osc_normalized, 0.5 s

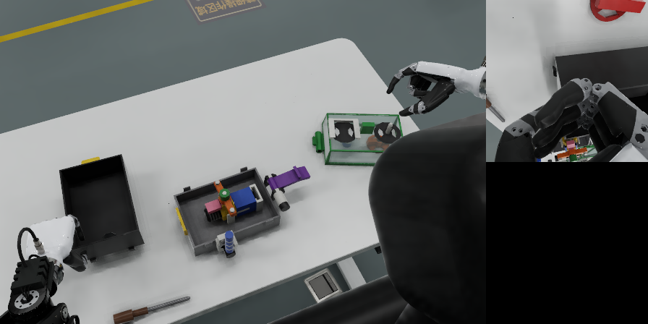R 437 -354 243, 16 95 -28, 99 -16 0, 51, tips -68 106 189, -74 178 204, -73 119 151, -92 124 140, -112 129 130. L 465 303 86, 12 -51 -85, 98 -8 18, 20, tips 49 115 185, 52 173 195, 53 126 143, 74 131 135, 94 134 126. Camera -26 173 968, 51 -22 -83, -39 -92 0

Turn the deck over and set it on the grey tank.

[0.000, 0.000, 0.000, 0.000, 0.000, 0.000, -0.21, 0.000, 0.000, 0.000, 0.000, 0.000, 0.000, 0.000, 0.000, 0.000, 0.000, 0.000, 0.000, 0.000, 0.000, 0.000, 0.001, -0.018, -0.053, 0.000, 0.000, 0.000, 0.61, 0.000, 0.000, 0.000, 0.000, 0.000, 0.000, 0.000, 0.000, 0.000, 0.000, 0.000, 0.000, 0.000, 0.000, 0.000]
